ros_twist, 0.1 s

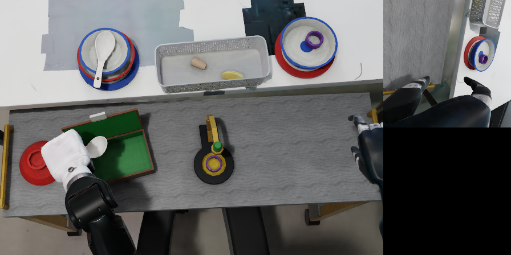R 400 -292 143, 56 12 -82, 81 17 57, 54, tips -3 82 170, -4 155 178, -13 98 123, -34 102 116, -48 104 110. L 407 231 30, 0 -14 -99, 90 44 -6, 27, tips 3 121 132, 1 176 138, 10 127 91, 27 127 89, 49 130 87. Camera 172 20 1004, 28 -1 -96, -4 -100 0

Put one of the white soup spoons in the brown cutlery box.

right_twist: {linear: {x: 0.000, y: 0.000, z: 0.000}, angular: {x: 0.00, y: 0.00, z: 0.00}}
right_gripper: {position: 0.059}
right_thumb: {thumb_x: 0.000, thumb_y: 0.000, thumb_z: 0.000}
right_index: {index_x: 0.000, index_y: 0.000, index_z: 0.000}
right_middle: {middle_x: 0.000, middle_y: 0.000, middle_z: 0.000}
right_ring: {ring_x: 0.000, ring_y: 0.000, ring_z: 0.000}
right_little: {little_x: 0.000, little_y: 0.000, little_z: 0.000}
left_twist: {linear: {x: -0.011, y: -0.135, z: -0.148}, angular: {x: 0.01, y: 0.73, z: -0.45}}
left_gripper: {position: 0.000}
left_thumb: {thumb_x: 0.000, thumb_y: 0.000, thumb_z: 0.000}
left_index: {index_x: 0.000, index_y: 0.000, index_z: 0.000}
left_middle: {middle_x: 0.000, middle_y: 0.000, middle_z: 0.000}
left_ring: {ring_x: 0.000, ring_y: 0.000, ring_z: 0.000}
left_little: {little_x: 0.000, little_y: 0.000, little_z: 0.000}
